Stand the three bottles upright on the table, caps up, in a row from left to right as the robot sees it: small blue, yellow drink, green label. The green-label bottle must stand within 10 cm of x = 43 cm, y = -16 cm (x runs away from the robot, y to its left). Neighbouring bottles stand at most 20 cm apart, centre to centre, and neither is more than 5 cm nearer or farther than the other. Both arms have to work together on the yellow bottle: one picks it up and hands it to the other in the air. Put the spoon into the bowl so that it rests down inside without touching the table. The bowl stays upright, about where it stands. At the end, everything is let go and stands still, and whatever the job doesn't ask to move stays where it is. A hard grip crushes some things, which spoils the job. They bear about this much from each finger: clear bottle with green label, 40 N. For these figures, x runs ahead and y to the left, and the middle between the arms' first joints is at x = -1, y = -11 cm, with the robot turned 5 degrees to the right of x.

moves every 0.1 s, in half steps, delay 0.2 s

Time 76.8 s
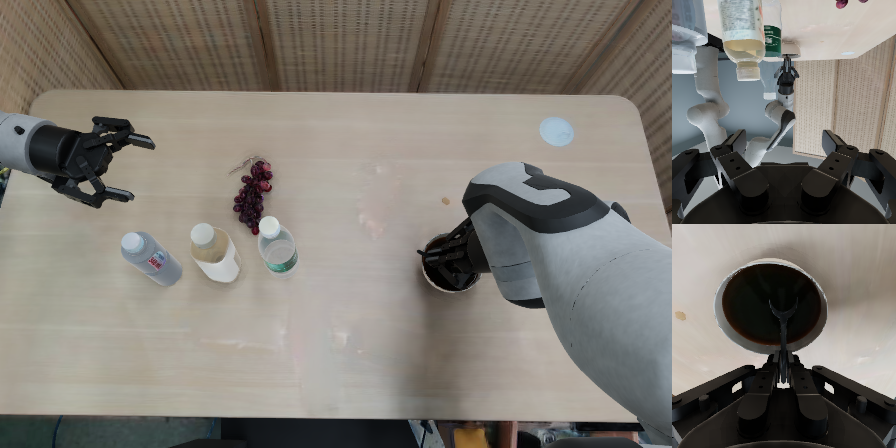C570 R543704309450585514469497405007e547561230 L425661332597504478522500598085e391585260

R512508520504504495493
R513504519504504495493
R513502519504502495493
R513502519504502495493
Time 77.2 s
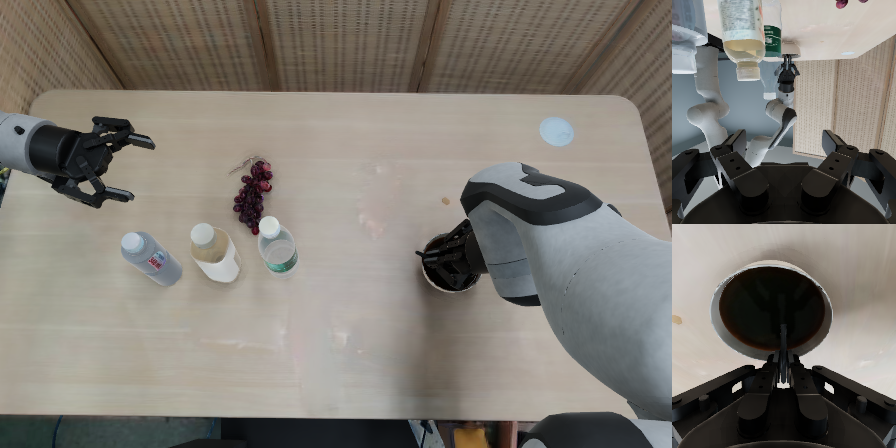C570 R543706310450585514469497405007e547562232 L425661332597504478522500598085e391585260

R511502518504502495493
R510504513
R506504508
R505504504
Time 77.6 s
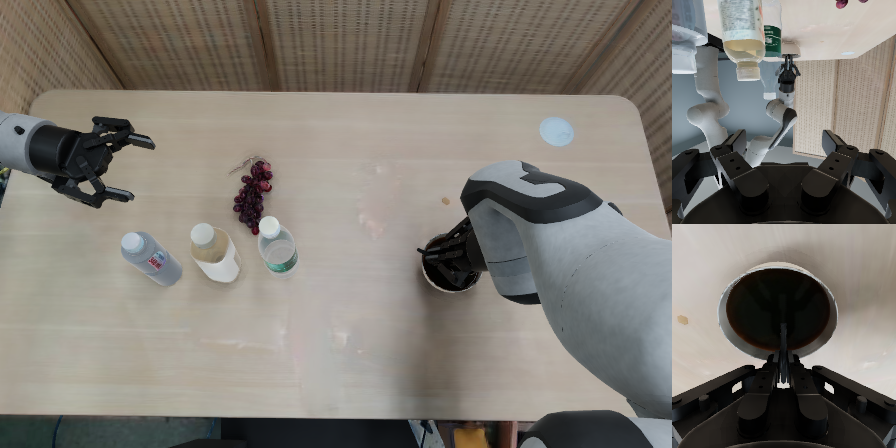C570 R544706311451586515469499405007e547562233 L425661332597504478522500598085e391585260

hold
hold
hold
hold
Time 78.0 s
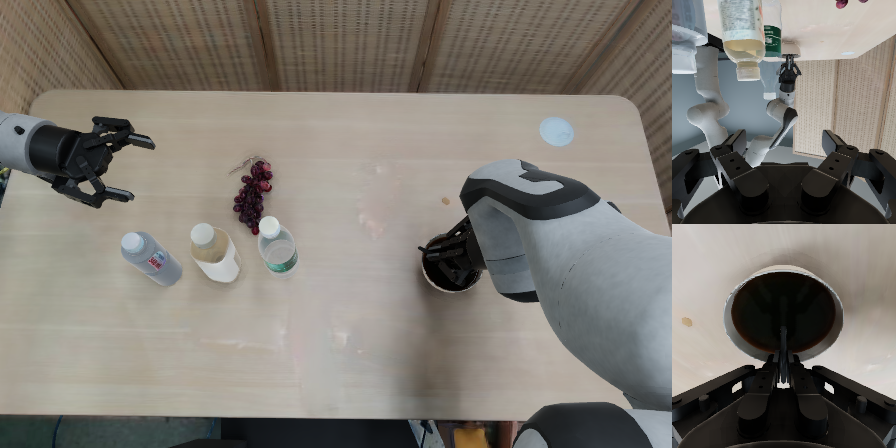C570 R545706312452586516468500405007e547563233 L425661332597504478522500598085e391585260

hold
R500498500500500500514
R498498499500500500513
R498498499500500500519
R498498499500500500510
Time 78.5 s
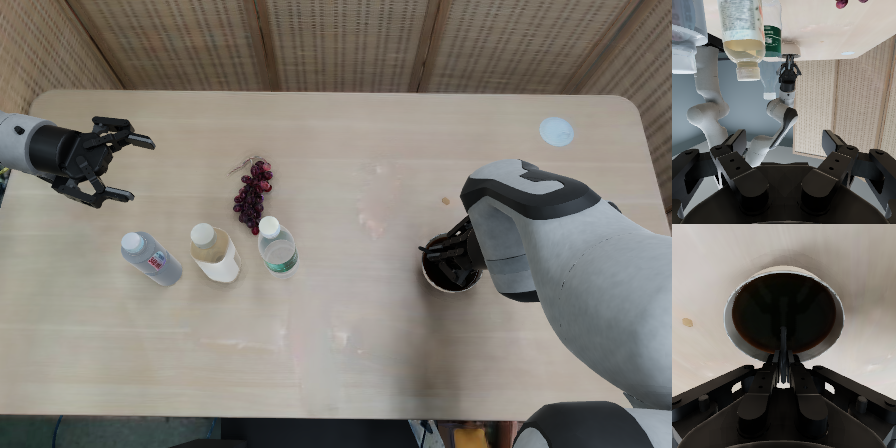C570 R545706312452586516468500405011e547563233 L425661332597504478522500598085e391585260

hold
hold
hold
hold
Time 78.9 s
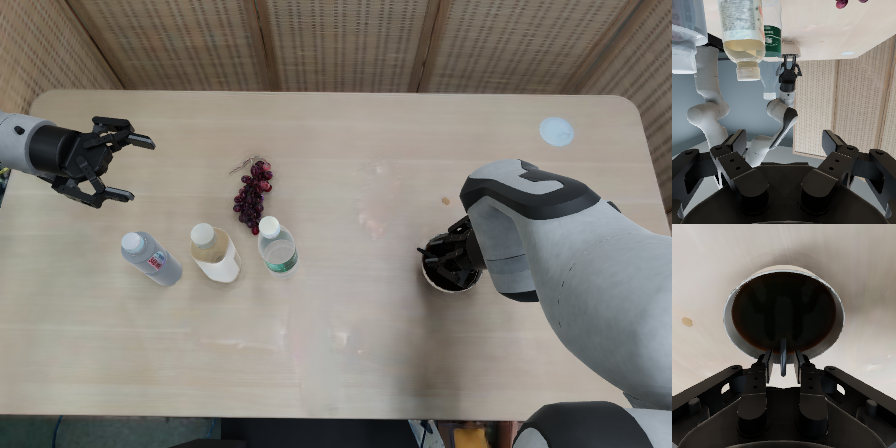C570 R545706312451586516469500405026e547562232 L425661332597504478522500598085e391585260

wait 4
R501484498
R504468498
R511432496
R516400493
R526376485
R532366478
R534384469
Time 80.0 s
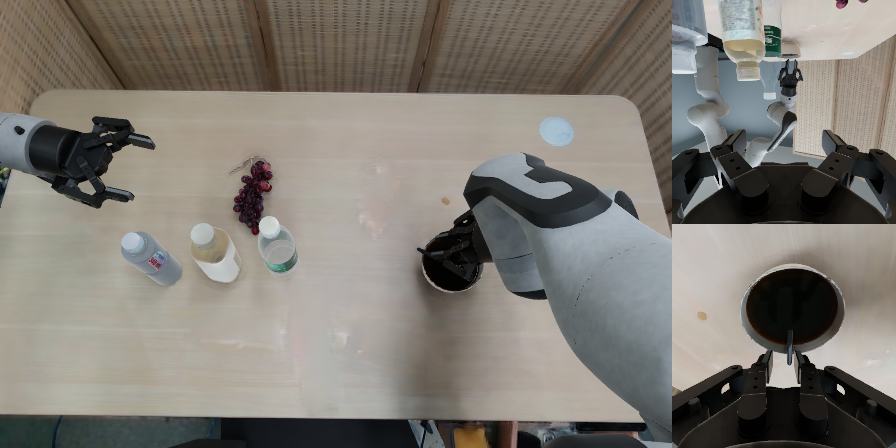C570 R547697314453587517469501405026e547560226 L425661332597504478522500598085e391585260

R534406463496502505500
R523436464495500503500
R514460465492500504500
R503480469492498504500
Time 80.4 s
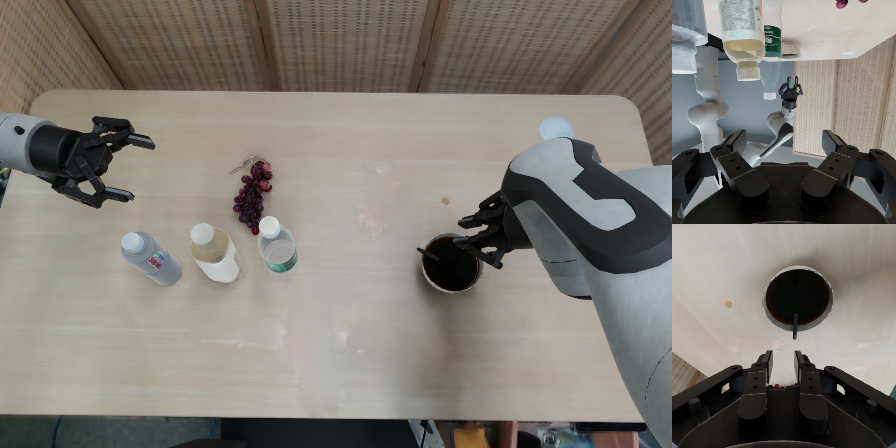C570 R553682314453586519468503405026e548557215 L425661332597504478522500598085e391585260

R498492472492498504500
R495498475493498502500
R497500476493500502500
R497500476493500502500
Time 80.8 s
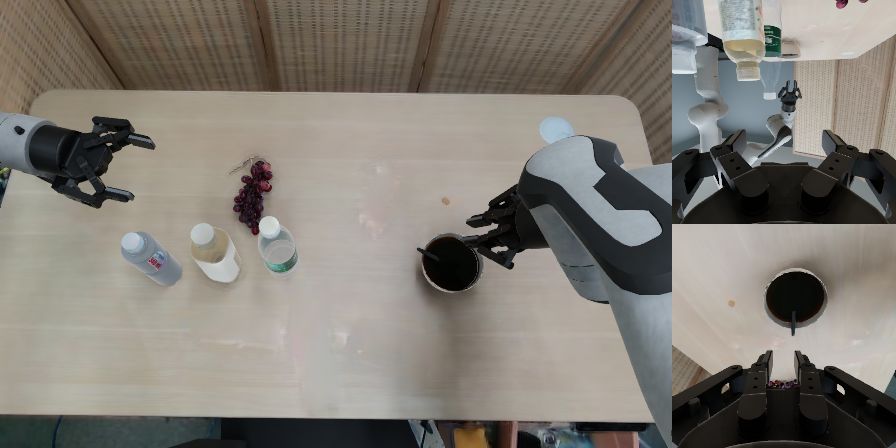C570 R554678313452586519468503405026e548556211 L425661332597504478522500598085e391585260

R497498482
R498496487
R497496495
R496498499
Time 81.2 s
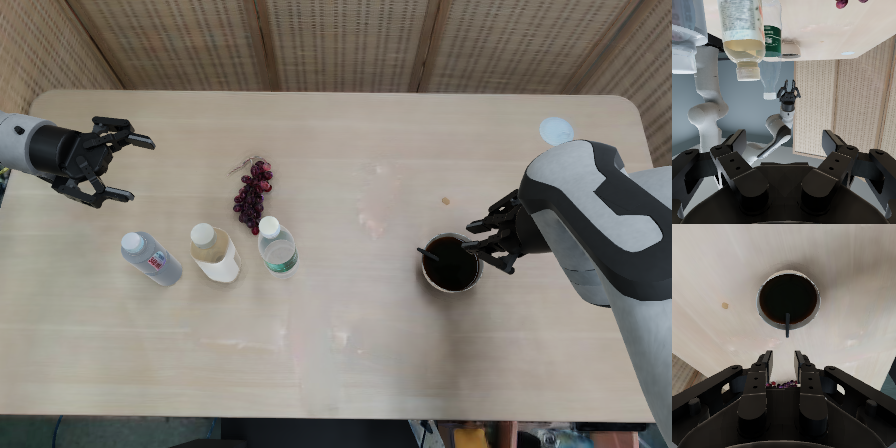C570 R554679310452586516468500405026e548556210 L425661332597504478522500598085e391585260

R496500502
hold
hold
hold
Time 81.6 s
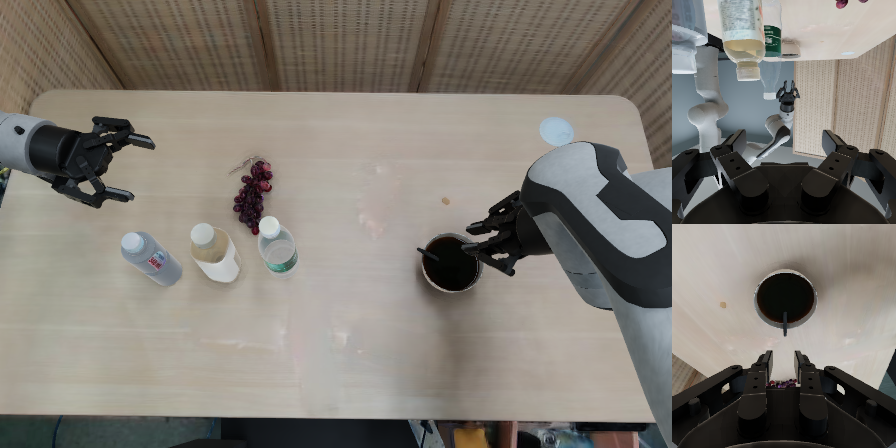C570 R554678310452586516468500405026e548556209 L425661332597504478522500598085e391585260

hold
hold
hold
hold
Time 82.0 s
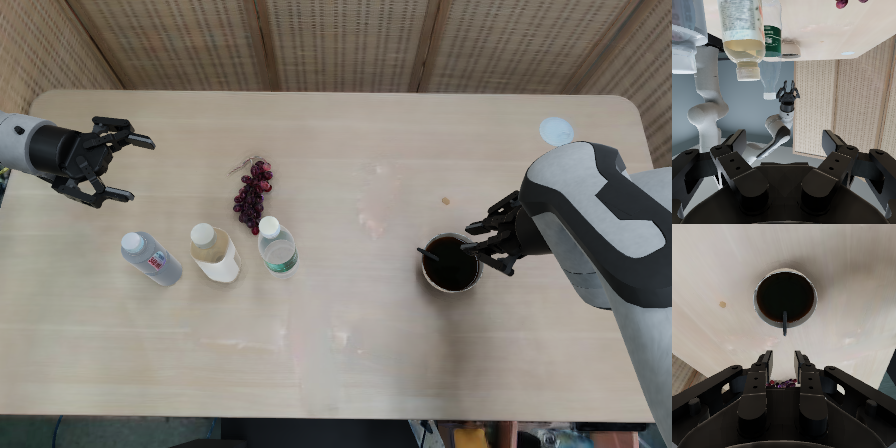C570 R554678310452586516468499405026e548556209 L425661332597504478522500598085e391585260

hold
hold
hold
hold
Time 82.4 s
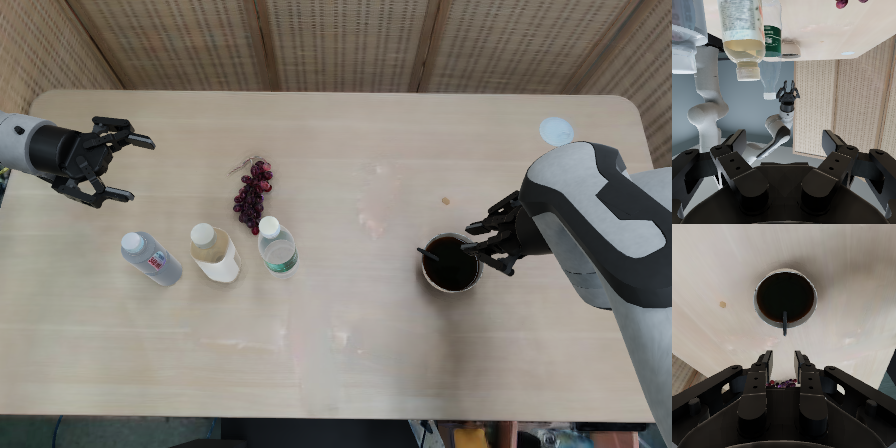C570 R554678310452586516468499405026e548556209 L425661332597504478522500598085e391585260

hold
hold
hold
hold
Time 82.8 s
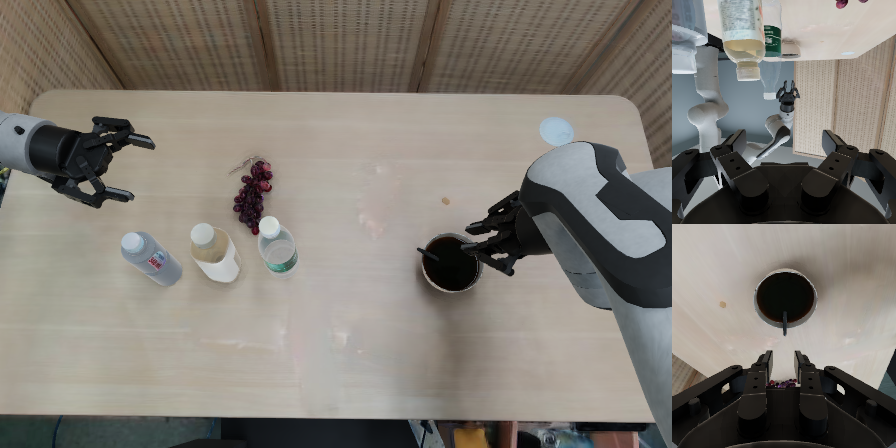C570 R554678310452586516468499405026e548556209 L425661332597504478522500598085e391585260

done
